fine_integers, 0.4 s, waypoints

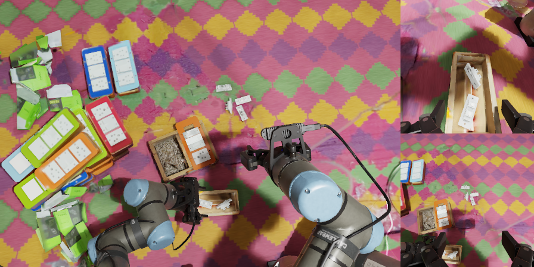R 379 -152 432, 49 0 -87, 0 -100 0, 87. L 289 10 53, -17 -63 -76, -99 9 14, 88. Camera 228 41 1315, 23 -4 -97, -16 -99 0
37915,-15243,43175,30393,-32,7923,8745,28939,968,5255,17306,-17988,4755,8757

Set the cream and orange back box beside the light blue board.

37915,-15242,43178,30393,-32,7923,8745,28857,936,4519,17325,-17968,4751,8758
